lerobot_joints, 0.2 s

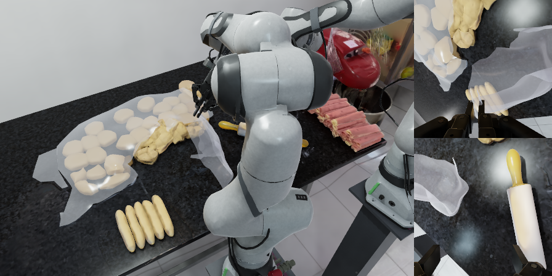R joints 13 2 7 -130 33 125 -31, 447 -44 213, -17 41 -90, 44 -78 -44, 88. L joints -25 -2 -2 -125 32 103 -6, 458 222 275, 0 58 -81, -57 -67 -48, 9. Camera -327 629 1057, 61 -34 -72, -49 -87 0
{"right_j1.pos": 13.2, "right_j2.pos": 1.9, "right_j3.pos": 6.7, "right_j4.pos": -129.8, "right_j5.pos": 32.6, "right_j6.pos": 125.3, "right_j7.pos": -30.5, "right_grip.pos": 100, "left_j1.pos": -24.5, "left_j2.pos": -1.5, "left_j3.pos": -2.3, "left_j4.pos": -125.2, "left_j5.pos": 32.2, "left_j6.pos": 102.9, "left_j7.pos": -6.4, "left_grip.pos": 10}

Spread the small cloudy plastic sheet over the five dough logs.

{"right_j1.pos": 13.2, "right_j2.pos": 1.9, "right_j3.pos": 6.7, "right_j4.pos": -129.8, "right_j5.pos": 32.6, "right_j6.pos": 125.3, "right_j7.pos": -30.5, "right_grip.pos": 100, "left_j1.pos": -24.5, "left_j2.pos": -1.9, "left_j3.pos": -2.2, "left_j4.pos": -125.8, "left_j5.pos": 32.0, "left_j6.pos": 103.4, "left_j7.pos": -6.4, "left_grip.pos": 0}
